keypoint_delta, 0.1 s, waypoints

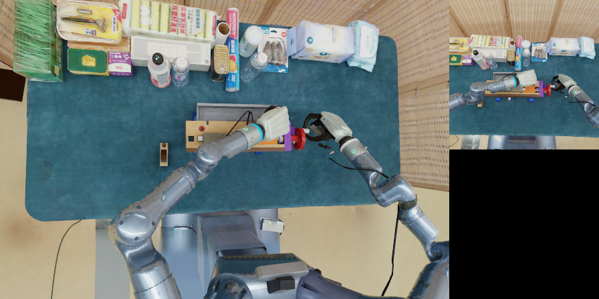R 436 813 97, -76 64 -12, -1 18 98, 15, tips -15 99 110, -35 113 138, -40 78 98, -55 78 85, -68 79 71. L 292 792 111, 6 99 11, 97 -8 23, 0, tips -8 101 105, 11 105 140, 17 79 86, 33 80 75, 51 81 71. Camera 948, 20 98 4, 98 -20 0

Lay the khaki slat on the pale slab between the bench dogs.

R499492501500502515500497486t500500500i500499500 L499507497496500500496499500t500500501i500500500l500500500
